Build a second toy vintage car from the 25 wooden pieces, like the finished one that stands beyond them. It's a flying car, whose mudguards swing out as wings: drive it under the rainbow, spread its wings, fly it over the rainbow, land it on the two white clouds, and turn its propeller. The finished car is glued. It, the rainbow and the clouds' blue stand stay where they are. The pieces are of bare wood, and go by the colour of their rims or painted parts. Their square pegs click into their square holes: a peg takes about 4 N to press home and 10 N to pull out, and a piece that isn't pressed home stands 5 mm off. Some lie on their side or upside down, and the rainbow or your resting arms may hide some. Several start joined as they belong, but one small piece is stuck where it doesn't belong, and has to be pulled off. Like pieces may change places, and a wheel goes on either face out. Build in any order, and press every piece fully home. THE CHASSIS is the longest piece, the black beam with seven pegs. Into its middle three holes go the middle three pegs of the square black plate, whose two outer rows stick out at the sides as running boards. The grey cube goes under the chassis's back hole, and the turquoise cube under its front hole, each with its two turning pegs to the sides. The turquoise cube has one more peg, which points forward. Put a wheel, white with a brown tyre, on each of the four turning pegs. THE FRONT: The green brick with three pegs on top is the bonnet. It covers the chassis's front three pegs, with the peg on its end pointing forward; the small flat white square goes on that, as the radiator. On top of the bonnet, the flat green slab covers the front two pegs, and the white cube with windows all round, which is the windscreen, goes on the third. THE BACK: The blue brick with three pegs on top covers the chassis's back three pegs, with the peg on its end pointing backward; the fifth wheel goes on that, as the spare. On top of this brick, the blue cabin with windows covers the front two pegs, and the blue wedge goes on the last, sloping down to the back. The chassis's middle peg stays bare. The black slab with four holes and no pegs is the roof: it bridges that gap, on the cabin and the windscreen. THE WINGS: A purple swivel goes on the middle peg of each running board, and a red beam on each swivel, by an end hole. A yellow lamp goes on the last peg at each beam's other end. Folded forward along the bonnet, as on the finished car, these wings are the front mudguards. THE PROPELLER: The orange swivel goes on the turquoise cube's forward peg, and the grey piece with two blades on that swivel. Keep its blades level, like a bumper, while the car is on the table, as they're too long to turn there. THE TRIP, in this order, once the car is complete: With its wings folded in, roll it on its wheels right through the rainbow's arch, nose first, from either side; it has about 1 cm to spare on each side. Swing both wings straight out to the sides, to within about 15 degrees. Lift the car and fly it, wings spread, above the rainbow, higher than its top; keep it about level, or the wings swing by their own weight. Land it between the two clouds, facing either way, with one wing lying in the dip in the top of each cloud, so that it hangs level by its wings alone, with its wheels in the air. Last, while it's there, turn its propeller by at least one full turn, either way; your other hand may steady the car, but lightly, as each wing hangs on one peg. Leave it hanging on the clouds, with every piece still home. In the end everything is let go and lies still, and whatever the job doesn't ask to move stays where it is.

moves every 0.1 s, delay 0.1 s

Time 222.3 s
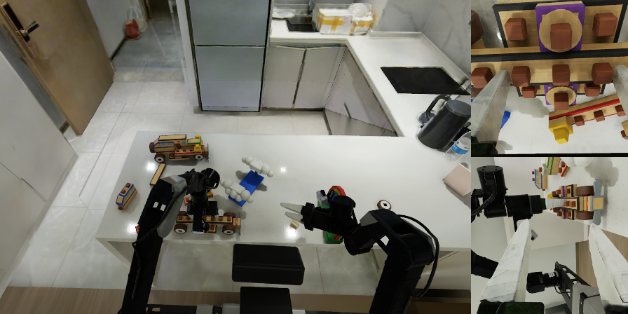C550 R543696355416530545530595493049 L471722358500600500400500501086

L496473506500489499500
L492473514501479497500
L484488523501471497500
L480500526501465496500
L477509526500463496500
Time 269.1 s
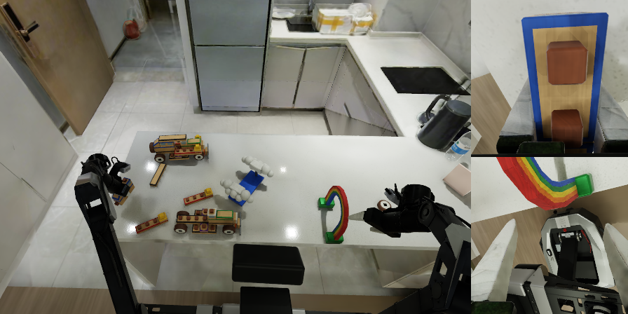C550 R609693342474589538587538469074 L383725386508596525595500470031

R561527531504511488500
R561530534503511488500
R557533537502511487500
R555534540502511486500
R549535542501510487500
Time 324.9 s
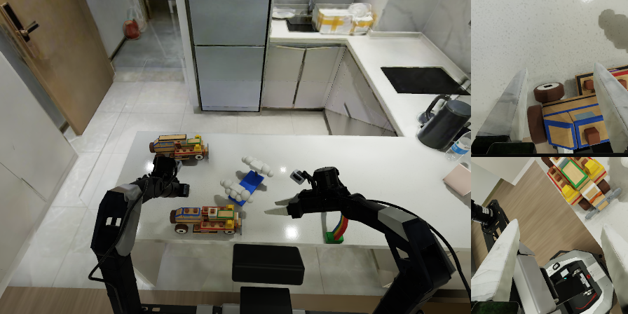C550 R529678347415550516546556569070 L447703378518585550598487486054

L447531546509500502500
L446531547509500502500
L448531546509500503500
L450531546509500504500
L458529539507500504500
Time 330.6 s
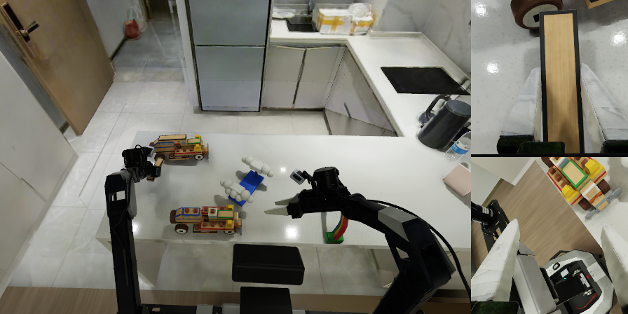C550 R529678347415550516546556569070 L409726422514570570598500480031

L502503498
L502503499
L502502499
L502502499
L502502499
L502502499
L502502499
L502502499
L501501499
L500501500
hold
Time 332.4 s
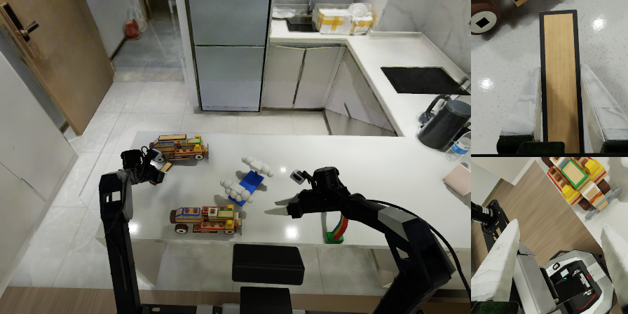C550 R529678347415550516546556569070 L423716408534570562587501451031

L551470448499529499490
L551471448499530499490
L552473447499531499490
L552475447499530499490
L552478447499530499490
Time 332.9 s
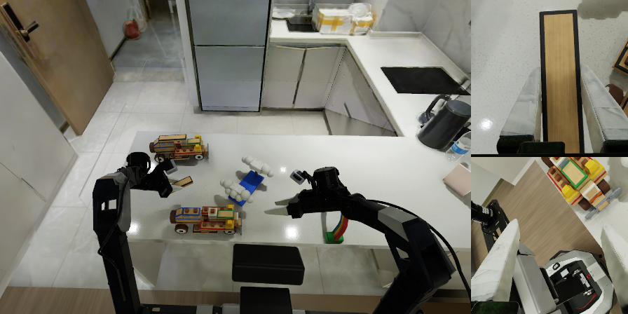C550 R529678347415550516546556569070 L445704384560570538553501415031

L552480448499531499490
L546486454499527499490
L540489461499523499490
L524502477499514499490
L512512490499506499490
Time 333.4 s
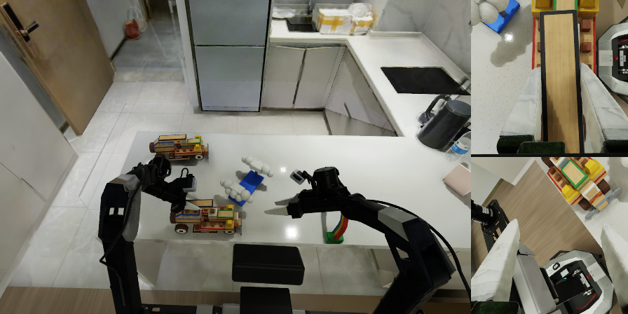C550 R529678347415550516546556569070 L469696358571570502503500400031

L502511498
L501506499
hold
hold
hold
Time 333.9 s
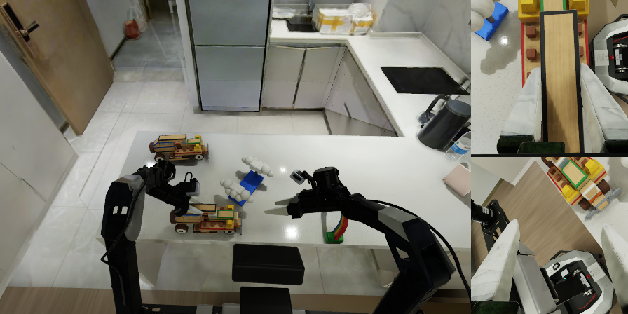C550 R529678347415550516546556569070 L470699357571570499500499400031

L500502501
L501505501
L500505501
L500504500
L500502500
hold
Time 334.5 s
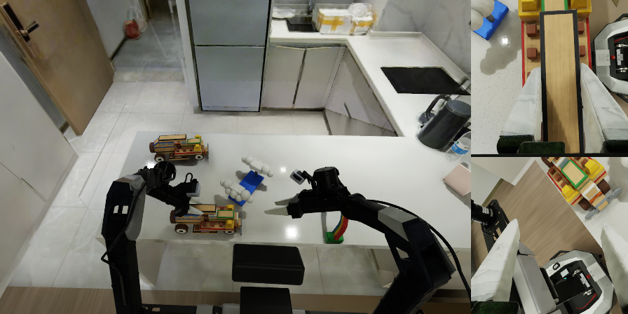C550 R529678347415550516546556569070 L470701357571570499500499400031

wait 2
L500502501
L500504501
L500504500
L500503500
L500502501
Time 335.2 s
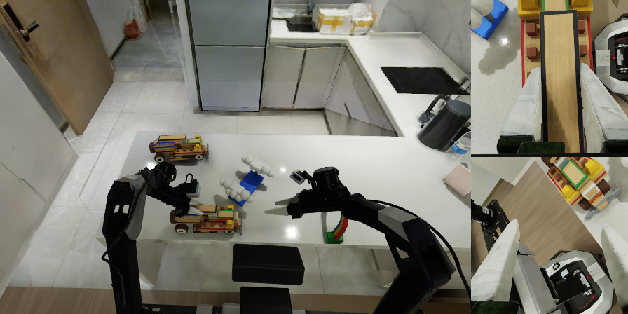C550 R529678347415550516546556569070 L470702357571570499500499400031

L500503501
L500503501
L500502502501500500490
hold
hold
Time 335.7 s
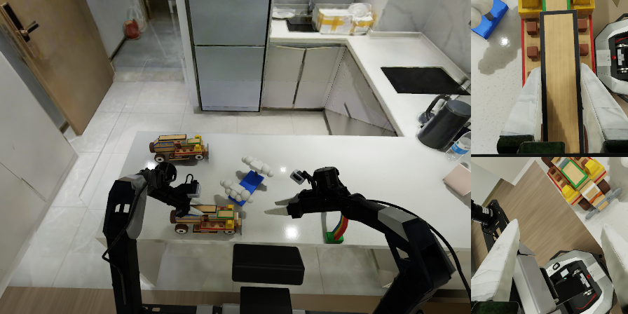C550 R529678347415550516546556569070 L470703357572570499500499400031

hold
hold
L499506499499500501490
L498512497498500502490
L497519496496500503490
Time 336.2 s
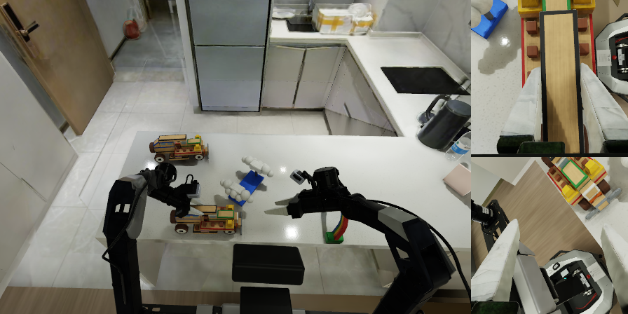C550 R529678347415550516546556569070 L470703357572570499500500400031

L495525493493499505490
L493529492492499506490
L492532491490500507490
L492528491491500507490
L493528491491500507490
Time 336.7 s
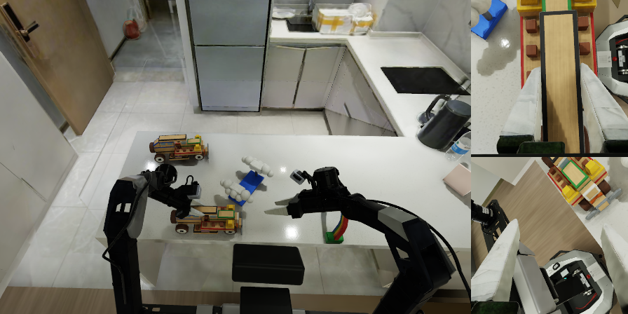C550 R529678347415550516546556569070 L471705358572569499500499400031

L495518494495500505490
L497508498498500503490
L498503499499500501490
L500497501501500500490
L500497500
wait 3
R511496506504502497500 L500499500500500501520
R520492512507505493500 L500499500500500501520
R534483522512511488500 L507505500500500503516
R542477526515513485500 L516512500500500506500
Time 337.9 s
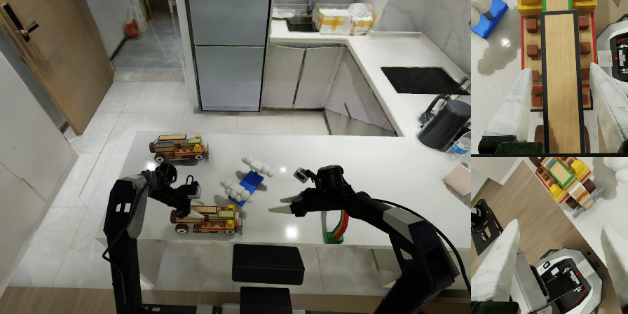C550 R535678350420556524554547570070 L471705358571570500500500400048

R547474528516514484500 L514509498500501504500
R547474528517514484500 L506504497
R541478524514512486500 L499502499
R534481520512510488500
R526486515509508491500
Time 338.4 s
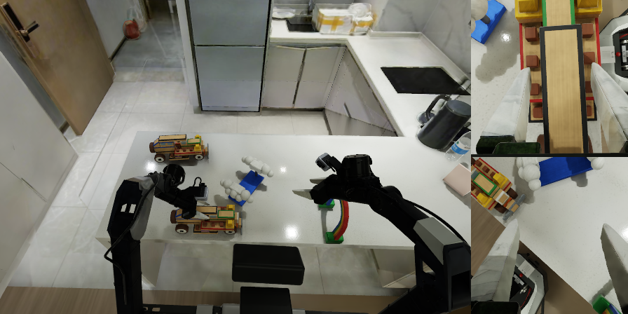C550 R555668361445564553576514563070 L475707358569573500499501400049

R520490510506506494500
R510494505503503497500
R504497502
hold
hold
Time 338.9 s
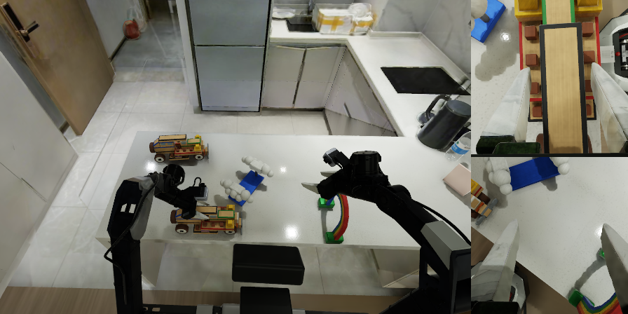C550 R563664366456564563582500557070 L475707358569573500499501400049

hold
L500500499500500500460
L500501499500500500460
L500501499500500500465
L500501500500500500470
L500500500500500500470
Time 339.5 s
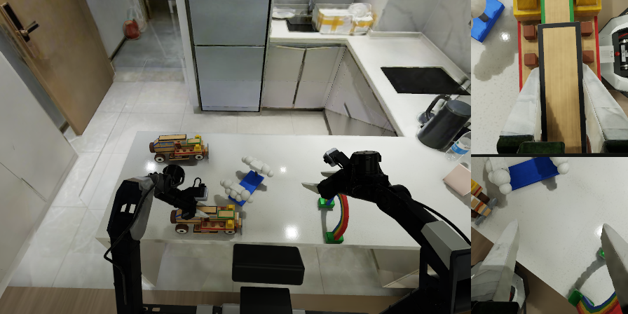C550 R564664366456564563582500557070 L475708357568573500499501400031

L500500500500500500470
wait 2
L501496501501500499490
L502493503502500498490
L512484502503501498490
L521475500503501498490
L540474498504503498490
L554476496505505496490
L560482496505506496490
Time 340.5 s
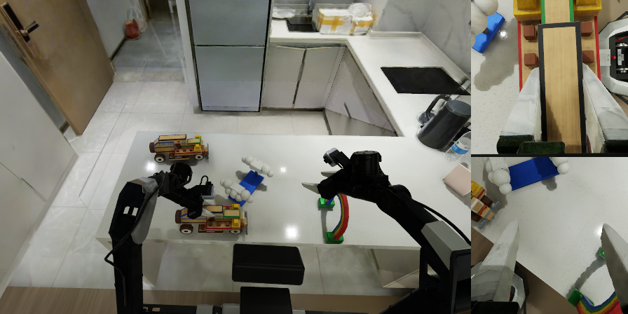C550 R564664366456564563582500557070 L483704356567574500501499400031

L559485496504505496490
L559487499505504496490
L559487500505503496490
L560486502505503496490
L560485504505502495490
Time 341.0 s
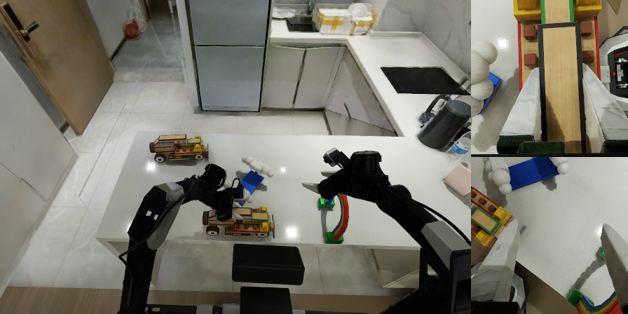C550 R564664366456564563582500557070 L509703354567574498498500400031

L561484508505501495490
L560484510504501495490
L555487511504501495490
L549490511504501495490
L534494508504501495490
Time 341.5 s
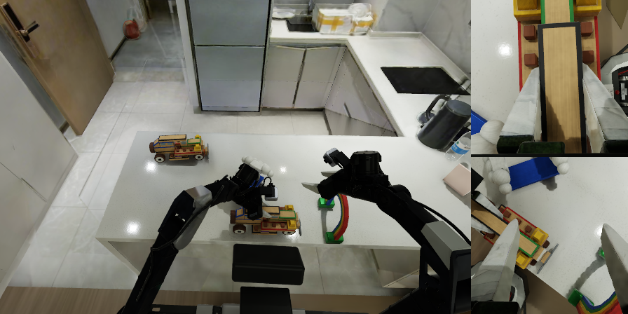C550 R564664366456564563582500557070 L532703356568573500499500400031

L522496506504501495490
L509502501501501498490
L503508499500501501490
L501504499
L502502498
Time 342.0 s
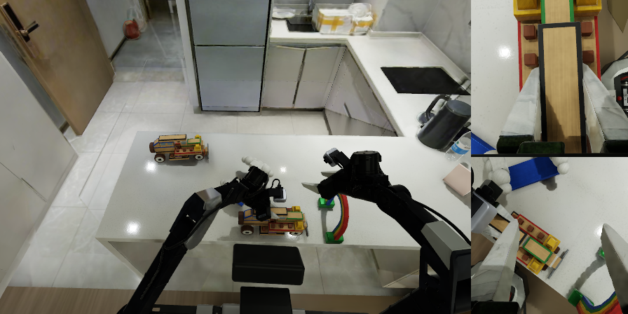C550 R564664366456564563582500557070 L540708357568573500499500400031

L502501499
L502501499
L502501499
L502501499
L502501499
L502501498
L501501499
L501501498
L502501498
L502500499
L502501499
L501501498
L501501498
hold
L501501499
hold
L502501499
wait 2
L501501499
L501501499
L501501499
L501501499
R500500500500500500479 L501501499500500500520
R500500500500500500479 L501501499500500500520
R500500500500500500489 L501500499500500500516
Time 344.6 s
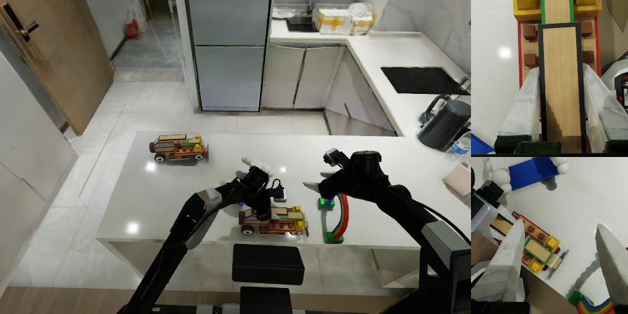C550 R564664366456564563582500557060 L540708357568573500499501400033

hold
hold
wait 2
L494493500
L488487500
L485481501
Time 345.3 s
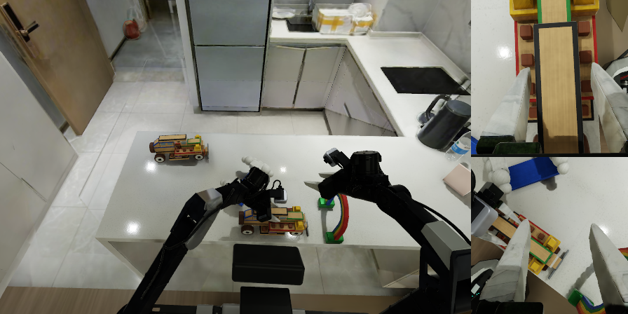C550 R564664366456564563582500557050 L540708356568573499498500400049

L482479503
L482481502
L482483501
L482484500
L481485500
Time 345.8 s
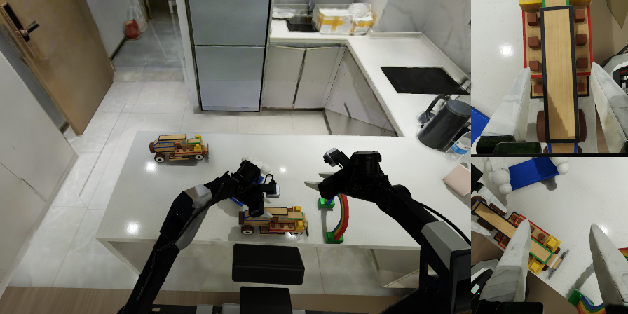C550 R564664366456564563582500557050 L533700357568574500498501400049

L481485500
L480485500
R493506497498494496500 L480485500
R486512495495489493500 L480485500
R476522493492482490500 L481485500
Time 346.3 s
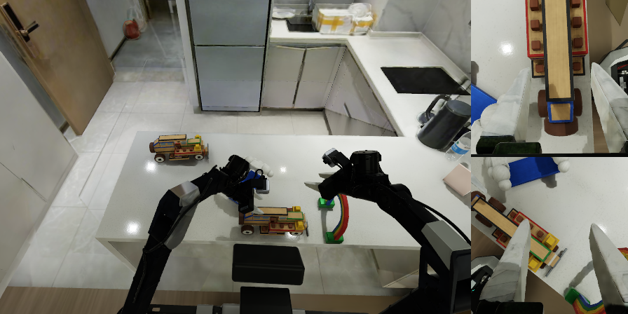C550 R563664365456566560579497561050 L523693357568574500498501400049

R469528491490475486500 L481486500
R465533490489472485500 L477483500
R463535491490470486500 L473480500
R465539491491470487500 L466475501
R466542492492471487500 L463471501
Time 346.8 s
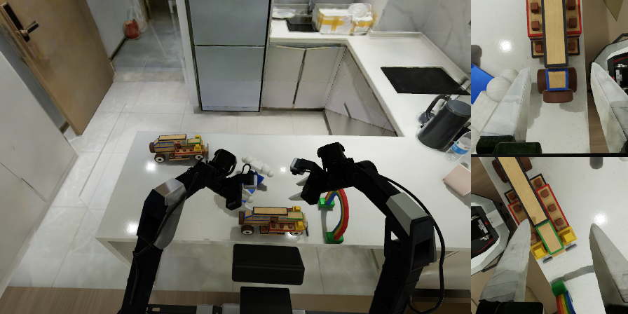C550 R549679361454585528542493591050 L512687357567574499498500400049

R471540492493475489500 L468474501
R475537492494479491500 L475479501
R482528493496485494500 L487489501
R486522494497488496500 L496495501
R493512496498494498500 L499497500
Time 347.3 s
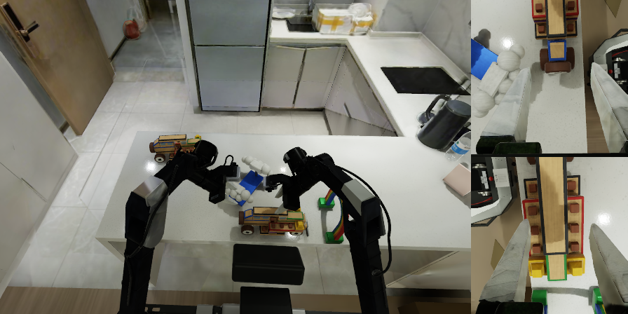C550 R537696358462593503504499600050 L501678357568574500499501400049

R497504499 L499498500
R499501499
hold
L499498500
R499502499 L499498500
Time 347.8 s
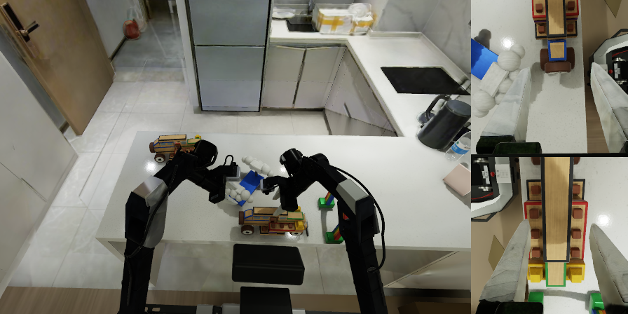C550 R536698357463593501501500600050 L501678357568574500499501400049

R499502499
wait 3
R495512498
R492524497
R492528496
R495525497
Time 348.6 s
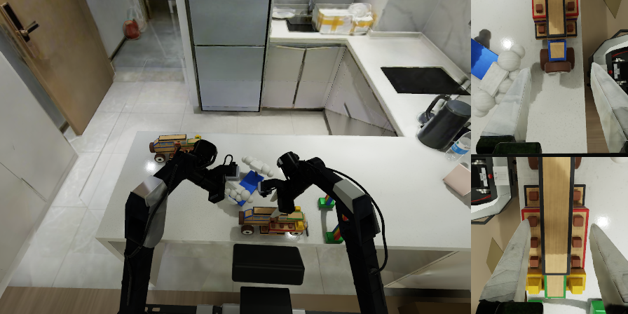C550 R534703357463593501501499600050 L501678357568573500499500400049

R497514499
R499506499
hold
hold
hold
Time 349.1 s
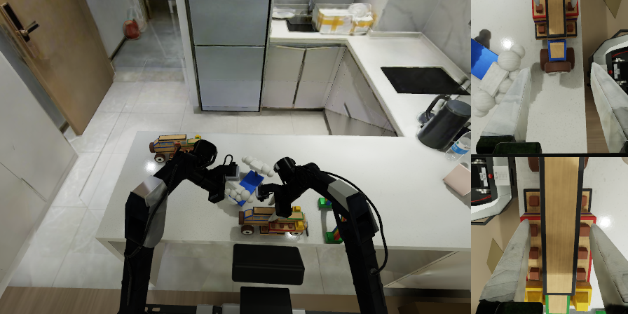C550 R533708357463593500501500600050 L501678357568573500499500400049

R500500500499500500460
R500500500499499500460
R500500500500500500465
R500500500500500500469
R500500500500500500469
